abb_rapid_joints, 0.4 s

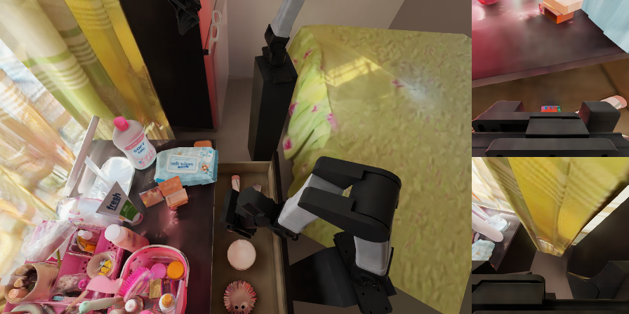R joints 0 73 72 -42 0 0, 335 -381 229, 73 1 -69, 1 -100 0, 74. L joints -40 117 31 36 -13 -12, 281 183 -94, 63 -25 -74, -40 -92 -3, 36. Camera 323 366 714, -10 -46 -88, -98 21 0
T_ROB_R: MoveAbsJ [0.3,72.7,71.9,-42.4,-0.4,-0.3], vmax, fine, tool0;
T_ROB_R: g_MoveTo 74.0;
T_ROB_L: MoveAbsJ [-40.5,116.6,31.5,36.1,-12.7,-11.8], vmax, fine, tool0;
T_ROB_L: g_MoveTo 36.1;

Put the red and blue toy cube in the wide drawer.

T_ROB_L: MoveAbsJ [-40.3,116.5,31.3,36.2,-12.6,-11.7], vmax, fine, tool0;
T_ROB_L: g_MoveTo 54.4;
